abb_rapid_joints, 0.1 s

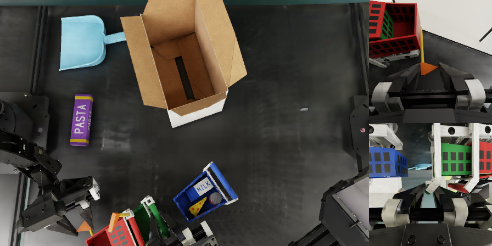R joints 38 53 -41 -59 89 -73, -200 76 128, 73 46 -50, -51 86 4, 11. L joints -29 -2 71 -130 33 160, -219 260 52, -68 -34 -65, -44 90 -2, 33. Camera -165 8 802, 24 3 -97, 1 -100 -3
T_ROB_R: MoveAbsJ [37.7,53.0,-41.2,-59.1,89.2,-73.5], vmax, fine, tool0;
T_ROB_R: g_MoveTo 10.8;
T_ROB_L: MoveAbsJ [-29.4,-2.2,70.8,-130.4,33.4,160.3], vmax, fine, tool0;
T_ROB_L: g_MoveTo 32.5;

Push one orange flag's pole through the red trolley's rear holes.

T_ROB_R: g_MoveTo 0.0;
T_ROB_L: MoveAbsJ [-27.1,-1.3,70.0,-128.1,34.2,159.5], vmax, fine, tool0;
T_ROB_L: g_MoveTo 22.2;
